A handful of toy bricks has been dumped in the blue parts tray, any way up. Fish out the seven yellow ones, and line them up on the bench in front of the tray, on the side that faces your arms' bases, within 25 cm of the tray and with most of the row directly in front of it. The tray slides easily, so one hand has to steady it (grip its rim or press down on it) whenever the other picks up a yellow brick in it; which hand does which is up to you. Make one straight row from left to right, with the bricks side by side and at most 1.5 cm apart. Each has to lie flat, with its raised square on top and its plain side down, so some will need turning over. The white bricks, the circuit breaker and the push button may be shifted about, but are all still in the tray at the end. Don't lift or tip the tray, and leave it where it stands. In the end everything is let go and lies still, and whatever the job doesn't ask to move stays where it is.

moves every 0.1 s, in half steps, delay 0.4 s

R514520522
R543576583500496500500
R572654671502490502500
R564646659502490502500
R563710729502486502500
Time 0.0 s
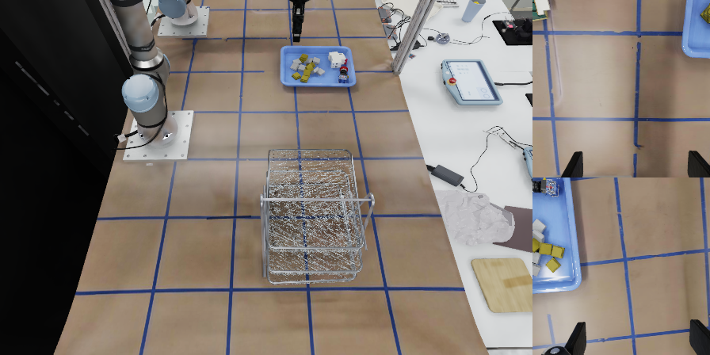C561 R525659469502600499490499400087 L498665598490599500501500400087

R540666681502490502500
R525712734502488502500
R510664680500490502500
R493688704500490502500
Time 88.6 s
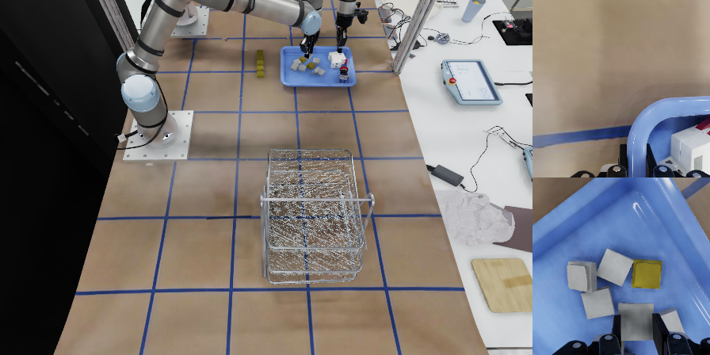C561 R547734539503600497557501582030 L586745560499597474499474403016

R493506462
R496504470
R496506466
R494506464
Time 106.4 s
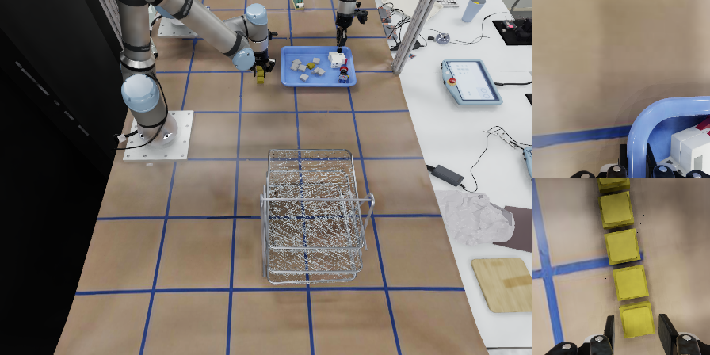C561 R492741515501599512598502482042 L586745560499597474499474403016

hold
hold
hold
hold
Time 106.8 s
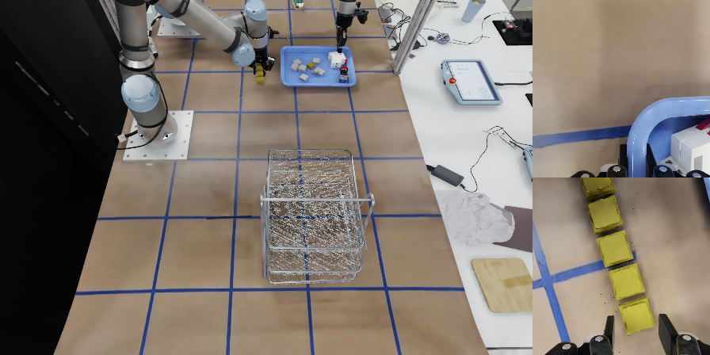C561 R492739515501599510596502473042 L586745560499597474499474403016

hold
hold
hold
R508500502500502500500
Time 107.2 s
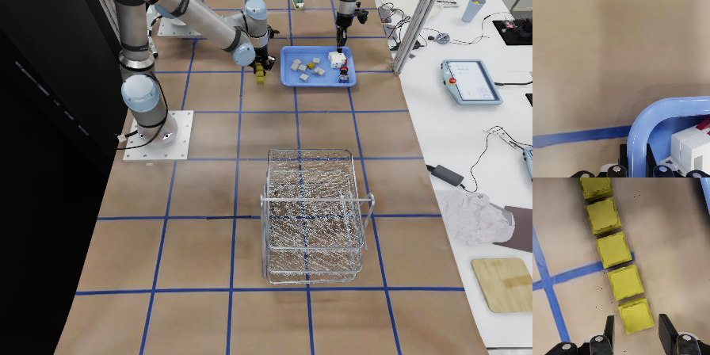C561 R492738515501599510596502472042 L586745560499597474499474403016

R534496512498508502500
R572490523498518502500
R615486538496528504500
R653480552494540506500
R683476566492548506500
R703476573490554506500
R709476577488558506500
R705480577488558504500
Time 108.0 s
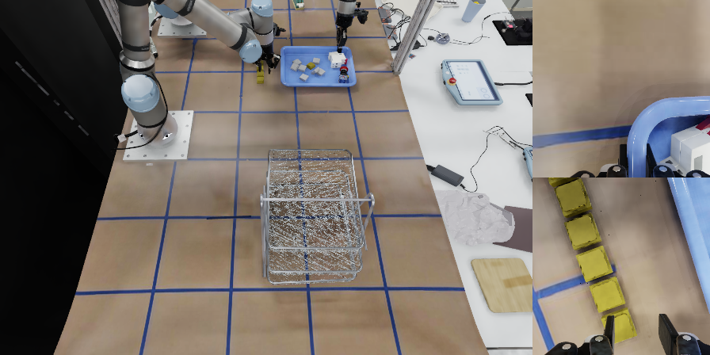C561 R500737518501600509594502467042 L586745560499597474499474403016

R689484571488556504500
R665488564490552502500
R633492552492544502500
R597496539494534502500
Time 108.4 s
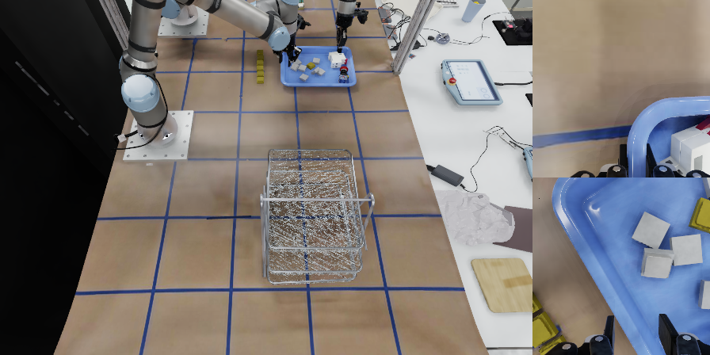C561 R523733526501600506585502447042 L586745560499597474499474403016

R560500525496522502500
R534502516498512502500
R516504508498506502500
R508506504
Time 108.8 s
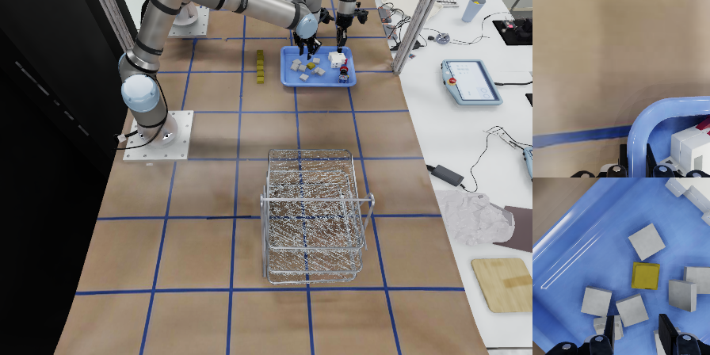C561 R544731534500600501572501430042 L586745560499597474499474403016

R504506502
R502506500
R500504500
hold
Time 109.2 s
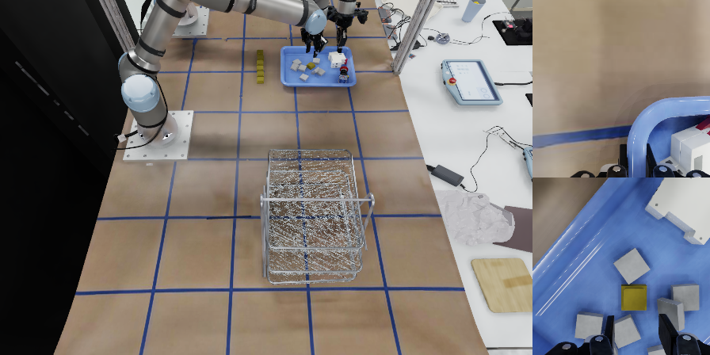C561 R550731537500600500567500425042 L586745560499597474499474403016

hold
hold
hold
hold
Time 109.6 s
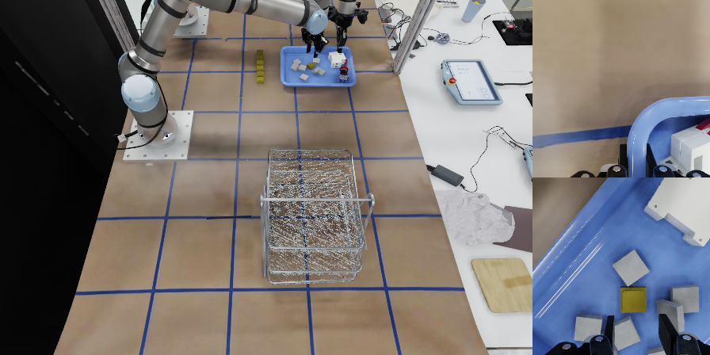C561 R550731537499600500566500425042 L586745560499597474499474403016

R500512502
R502524502
R504534504
R504542506500502502500
R504546506
R504548506
R504546506
R504546506
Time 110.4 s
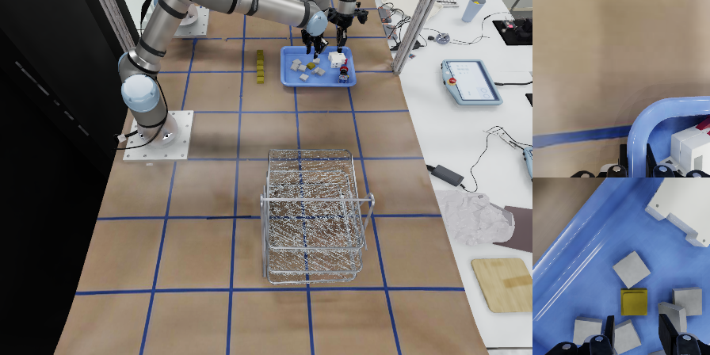C561 R551733537499600500566500425042 L586745560499597474499474403016

R502542504
R500540502
R498538502
R498536500
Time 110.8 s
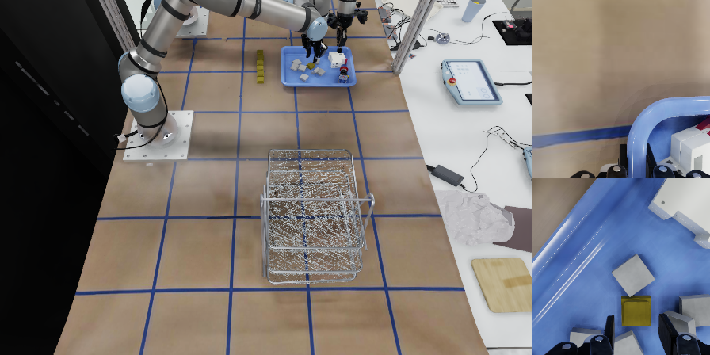C561 R551739538498600499566501425042 L586745560499597474499474403016

R498528500
R498522500
R500514500
R500510500
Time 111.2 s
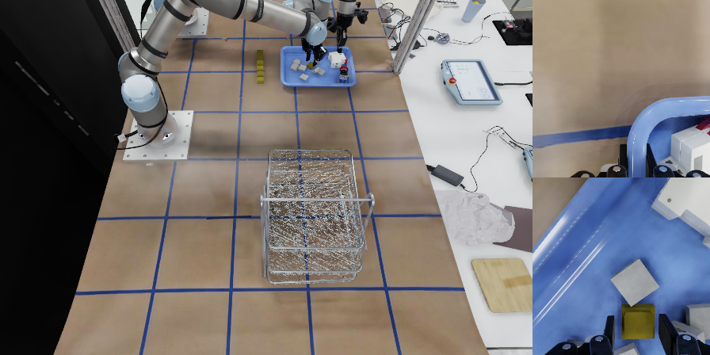C561 R551744538499600499566501425042 L586745560499597474499474403016

R500508500500500502475
R500506500500500502475
R500504500500500502475
hold
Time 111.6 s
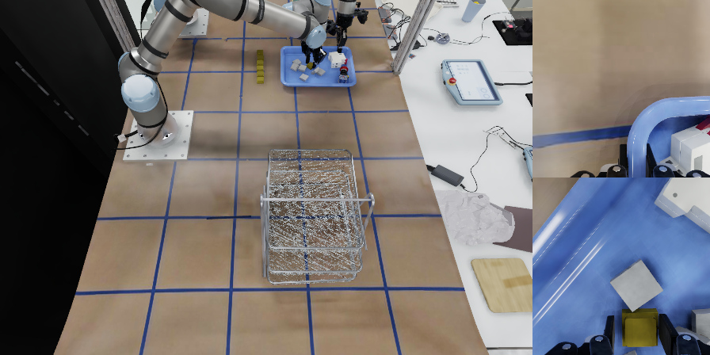C561 R551746538499600499566501425042 L586745560499597474499474403016

R500500500500500500486
R500500500500500500486
R500490500500498500486
R500478500
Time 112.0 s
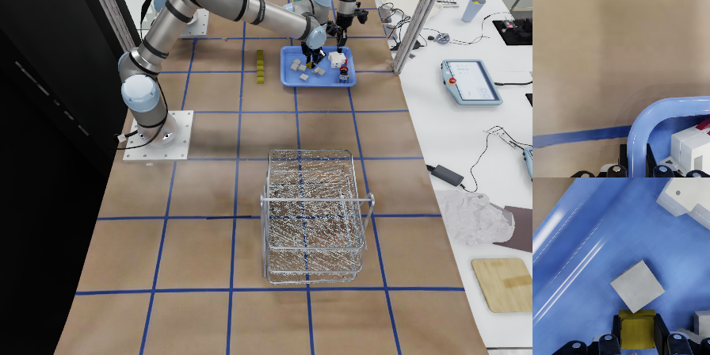C561 R551747538498600499566501425031 L586745560499597474499474403016

R500466500500490500490
R502456500502482498490
R502448500502468498490
R502446500502456498490
R502446500502446498490
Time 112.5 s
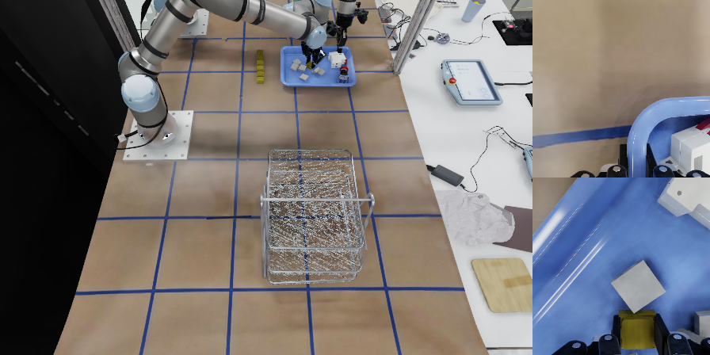C561 R551747538497600499566501425031 L586745560499597474499474403016

R502446500502442498490
R502446500502438498490
R502446500502438498490
R502456500500452498490
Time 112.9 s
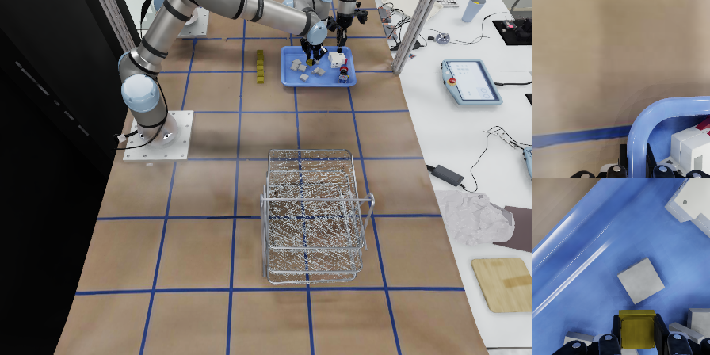C561 R551742538498600499574501433031 L586745560499597474499474403016

R502468500500466498490
R502478500500482498490
R502486500500490498490
R502490500
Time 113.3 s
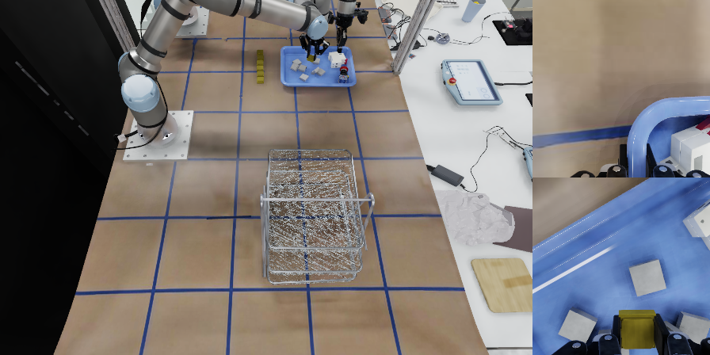C561 R551737538498600500589502454031 L586745560499597474499474403016

R502490500
R502492500
R500494500
hold
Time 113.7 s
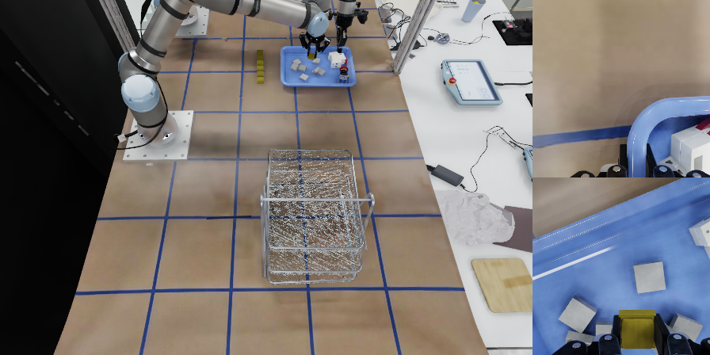C561 R551734538498600500593502463031 L586745560499597474499474403016

hold
hold
R498504500
R498504500
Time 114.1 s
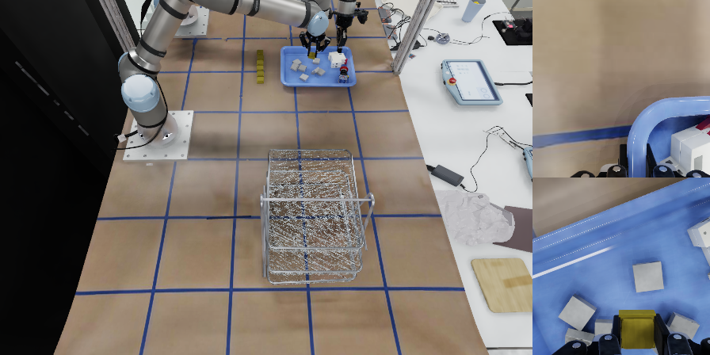C561 R551733538499600500593501465031 L586745560499597474499474403016

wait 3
R494502496
R478502484500494500490
R452500467500488500490
R419498445500480500490
R383498422502474500490
R351502404502470498490
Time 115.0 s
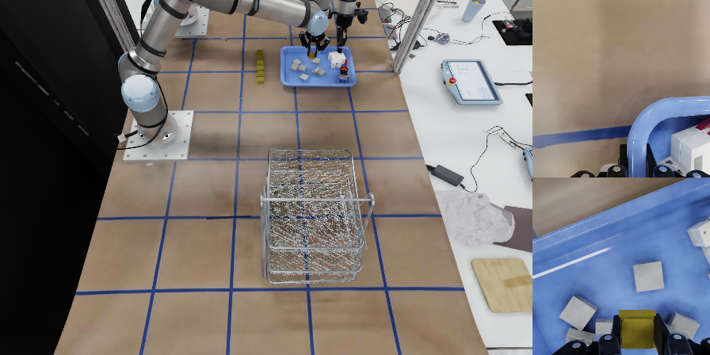C561 R551733538499600499593501464031 L586745560499597474499474403016

R321506390502466498490
R298512383502462498490
R284518381502462498490
R284522385500462500490
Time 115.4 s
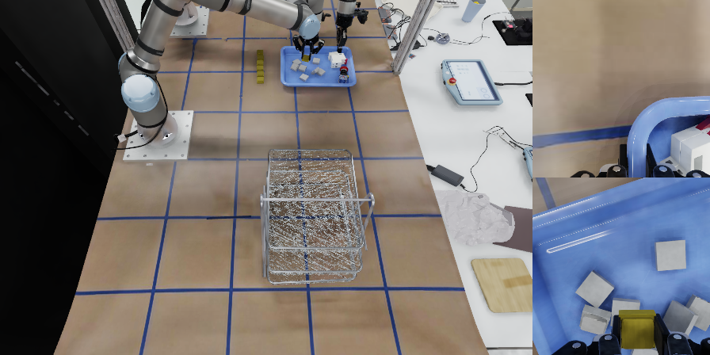C561 R542734532499600499596501471031 L586745560499597474499474403016

R297526397500466500490
R323524412500472500490
R365520434500478500490
R411512457500486498490
